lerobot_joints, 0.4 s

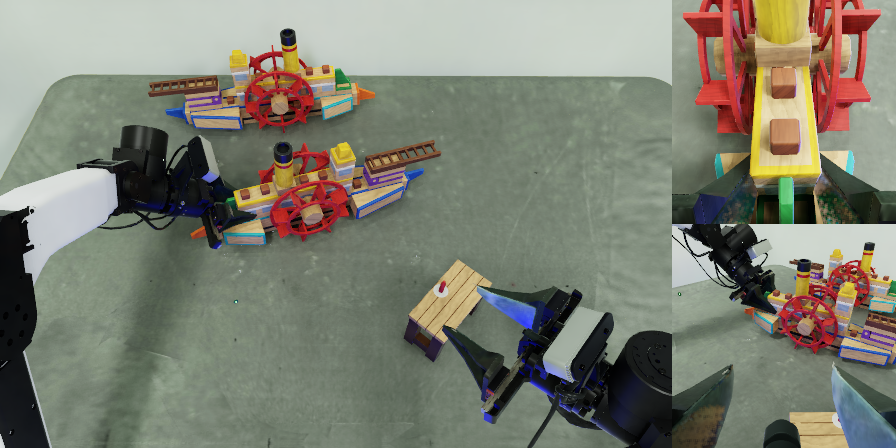R joints 14 28 20 -4 -32 -8, 224 -153 212, 67 71 -22, 73 -68 0, 59. L joints -5 119 82 -22 43 55, 472 140 71, 30 -72 -63, -94 -34 -6, 31. Camera -7 -8 715, 57 0 -82, 1 -100 0
{"right_j1.pos": 14.2, "right_j2.pos": 27.8, "right_j3.pos": 20.0, "right_j4.pos": -4.3, "right_j5.pos": -32.4, "right_j6.pos": -7.6, "right_grip.pos": 68, "left_j1.pos": -5.4, "left_j2.pos": 118.7, "left_j3.pos": 82.3, "left_j4.pos": -22.0, "left_j5.pos": 43.2, "left_j6.pos": 54.7, "left_grip.pos": 36}

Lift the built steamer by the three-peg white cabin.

{"right_j1.pos": 14.2, "right_j2.pos": 27.8, "right_j3.pos": 20.0, "right_j4.pos": -4.3, "right_j5.pos": -32.4, "right_j6.pos": -7.6, "right_grip.pos": 68, "left_j1.pos": 1.7, "left_j2.pos": 134.9, "left_j3.pos": 109.9, "left_j4.pos": -63.6, "left_j5.pos": 53.6, "left_j6.pos": 89.9, "left_grip.pos": 0}
